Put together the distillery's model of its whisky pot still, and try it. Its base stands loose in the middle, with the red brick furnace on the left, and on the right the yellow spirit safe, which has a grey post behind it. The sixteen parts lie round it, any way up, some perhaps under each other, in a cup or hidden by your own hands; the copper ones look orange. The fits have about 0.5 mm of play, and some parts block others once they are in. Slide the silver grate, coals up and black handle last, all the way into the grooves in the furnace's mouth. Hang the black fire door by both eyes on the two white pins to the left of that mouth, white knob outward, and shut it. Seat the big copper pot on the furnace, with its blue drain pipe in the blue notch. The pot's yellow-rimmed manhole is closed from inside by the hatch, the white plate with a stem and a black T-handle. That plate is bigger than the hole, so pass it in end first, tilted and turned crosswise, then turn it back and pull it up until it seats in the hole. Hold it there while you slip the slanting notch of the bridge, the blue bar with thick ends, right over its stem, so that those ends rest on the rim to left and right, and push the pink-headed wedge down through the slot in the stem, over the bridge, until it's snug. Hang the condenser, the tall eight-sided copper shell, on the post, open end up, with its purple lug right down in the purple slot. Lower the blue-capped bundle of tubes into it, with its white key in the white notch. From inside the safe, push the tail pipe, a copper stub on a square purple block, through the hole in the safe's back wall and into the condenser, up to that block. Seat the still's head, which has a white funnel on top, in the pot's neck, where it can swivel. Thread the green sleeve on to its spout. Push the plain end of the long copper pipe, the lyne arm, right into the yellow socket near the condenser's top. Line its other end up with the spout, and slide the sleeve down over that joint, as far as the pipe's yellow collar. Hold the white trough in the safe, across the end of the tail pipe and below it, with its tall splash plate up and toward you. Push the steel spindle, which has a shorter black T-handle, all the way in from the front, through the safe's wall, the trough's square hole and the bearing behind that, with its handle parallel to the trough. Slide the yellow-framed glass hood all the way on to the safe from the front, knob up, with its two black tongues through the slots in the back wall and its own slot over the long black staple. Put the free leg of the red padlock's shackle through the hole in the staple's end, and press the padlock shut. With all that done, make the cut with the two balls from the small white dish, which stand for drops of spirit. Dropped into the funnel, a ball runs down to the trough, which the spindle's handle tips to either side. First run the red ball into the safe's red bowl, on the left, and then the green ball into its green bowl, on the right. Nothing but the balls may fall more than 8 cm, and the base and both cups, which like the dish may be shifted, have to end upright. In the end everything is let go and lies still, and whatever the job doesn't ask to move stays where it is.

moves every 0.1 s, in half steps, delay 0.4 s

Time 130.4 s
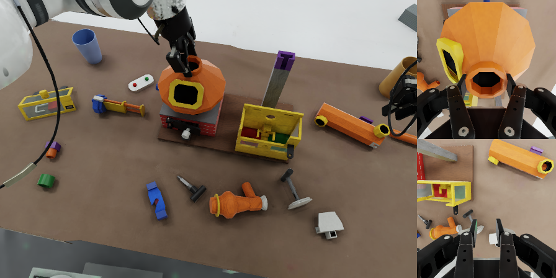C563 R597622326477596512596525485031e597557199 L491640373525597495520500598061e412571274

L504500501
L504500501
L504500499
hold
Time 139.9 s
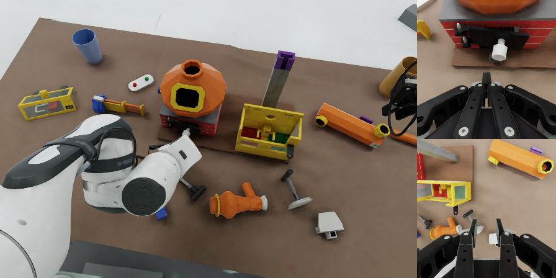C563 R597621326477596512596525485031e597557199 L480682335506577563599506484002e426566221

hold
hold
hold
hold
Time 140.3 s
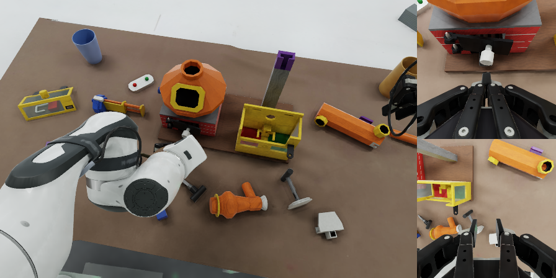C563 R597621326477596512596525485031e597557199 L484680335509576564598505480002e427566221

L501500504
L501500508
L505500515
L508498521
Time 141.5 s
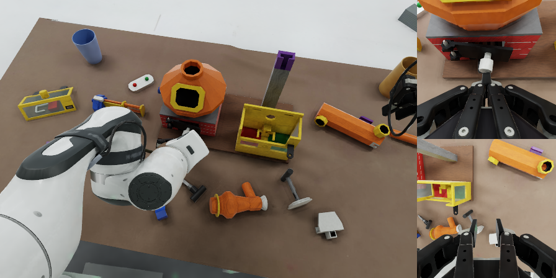C563 R597621326477596512596525485031e597557199 L485680339509576565598505481002e429567224

L507498503
L506498501
L506496501
L504498501
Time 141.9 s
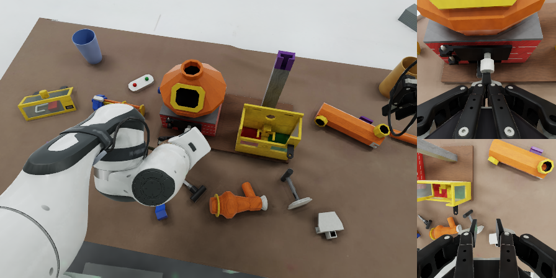C563 R597621326477596512596525485031e597557199 L486680341509575565598505481002e431567225

hold
hold
hold
hold
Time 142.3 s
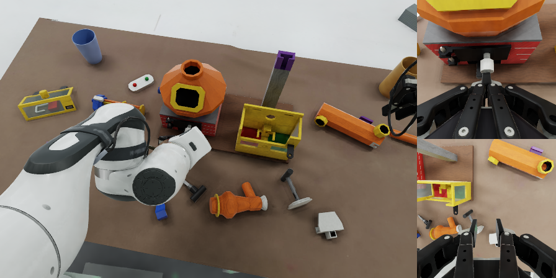C563 R597622326477596512596525485031e597557199 L486680341509575565598505481002e431567225

L500496490
L499492484
L496490478
L494494479
L489498474501500504498
L485500474
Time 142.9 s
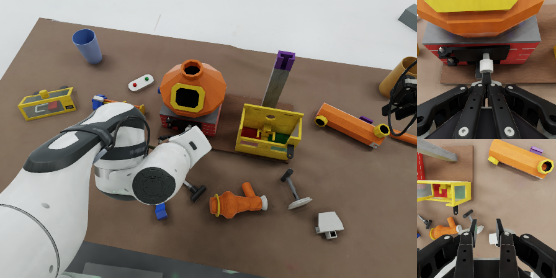C563 R597622326477596512596525485031e597557199 L487679341509575565598504481002e430567225

L485498472
L483496473501498506498
L484496479501498506498
L483498483
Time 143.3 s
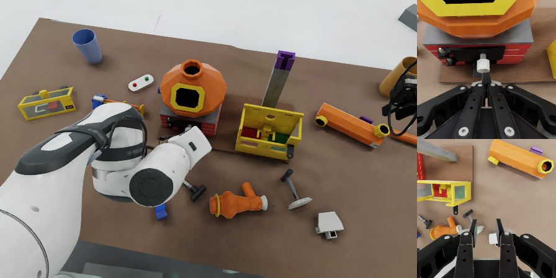C563 R597622326477596512596525485031e597557199 L488677340511575565598503480002e428566224

L484500489
L484502491
L484502493
L484502493
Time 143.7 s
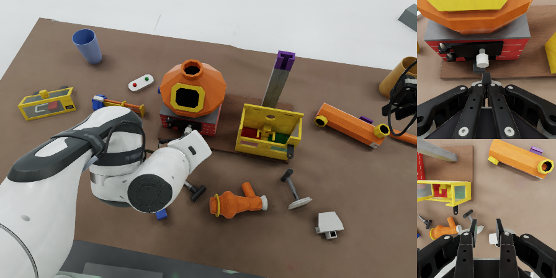C563 R597622326477596512596525485031e597557199 L487677337511575565598503480002e426566223

L488500492
L491498496
L496498499
L496496501
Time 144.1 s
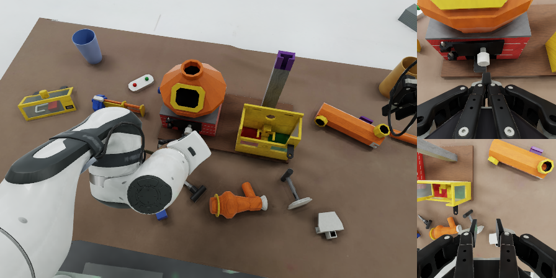C563 R597622326477596512596525485031e597557199 L487677337510575565598504480002e426566222

L496496503
L498496502
L498496502
L498496502
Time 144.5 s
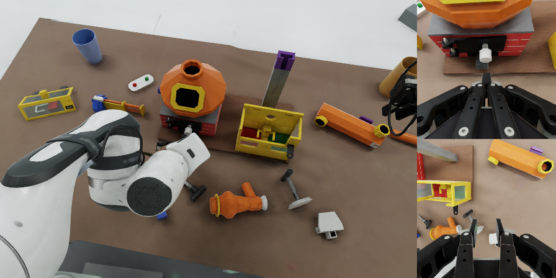C563 R597622326477596512596525485031e597557199 L486677335509576565598505480002e425565221

hold
hold
hold
hold
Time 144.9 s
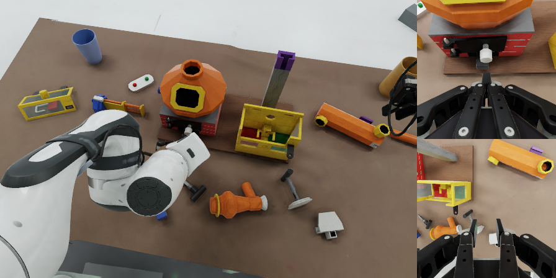C563 R597622326477596512596525485031e597557199 L485677336509576565598505480002e425565221

hold
L502502498
L502502498
hold
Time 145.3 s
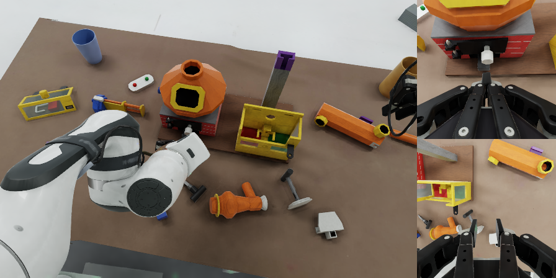C563 R597622326477596512596525485031e597557199 L485676336509575566598506481002e425566220

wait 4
Le482490524
Le463480543
Le445472565
L507500503e426466587
L511506504493500497498e418466606
L511514504491500496498e414470617
L509522503491502497498
